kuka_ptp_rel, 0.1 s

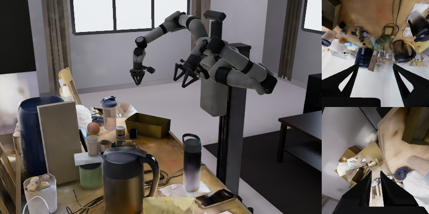R joints -64 92 -74 -104 -28 -40 -52, 306 -384 212, 0 1 -100, 66 75 1, 21. L joints 45 82 105 -133 21 -68 -90, 301 267 396, 56 -4 -83, -2 100 -7, 89. Camera 913 1703 845, -32 -88 -34, -94 34 0

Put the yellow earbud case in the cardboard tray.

R: GRIP(21.1)
L: PTP_REL {A1 -2.30, A2 -1.26, A3 -3.49, A4 0.82, A5 -2.24, A6 0.13, A7 0.90}
L: GRIP(89.1)
